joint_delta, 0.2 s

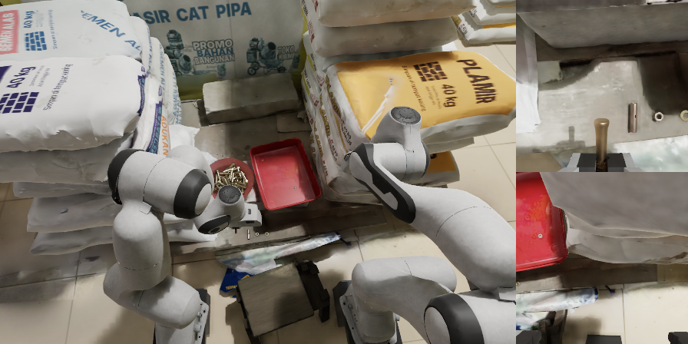R joints 1 -39 -1 -158 0 120 44, 332 -319 423, 1 2 -100, 2 -100 -2, 78. L joints -25 21 0 -159 37 179 -16, 288 128 126, 0 1 -100, -2 -100 -1, 7. Camera -152 43 1302, 50 -1 -87, -5 -100 -2

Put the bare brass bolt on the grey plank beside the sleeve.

L365690608591496619470497
